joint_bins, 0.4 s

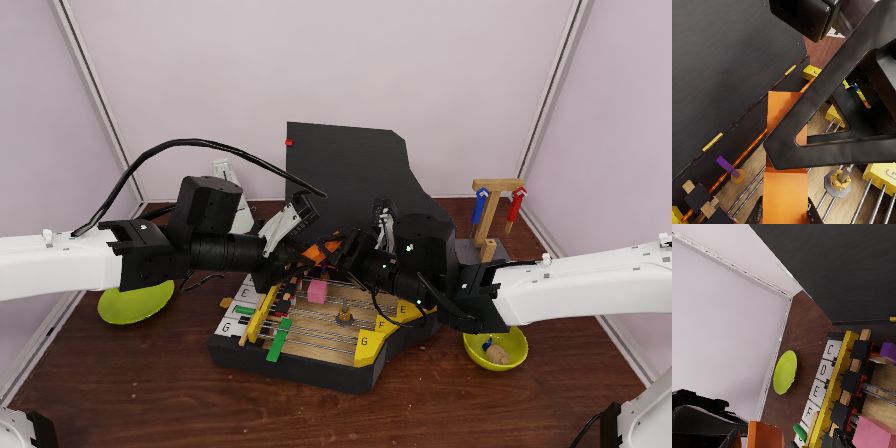R joints 59 90 52 27 10 63, 277 -3 226, 65 73 -20, 25 -46 -85, 50. L joints -49 83 60 -6 14 14, 263 39 219, 37 -80 -48, -92 -38 -8, 22. Camera -163 -8 630, 78 -1 -62, -2 -100 -1

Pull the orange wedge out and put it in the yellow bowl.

128 128 128 129 128 128 137 128 128 128 128 128 128 0
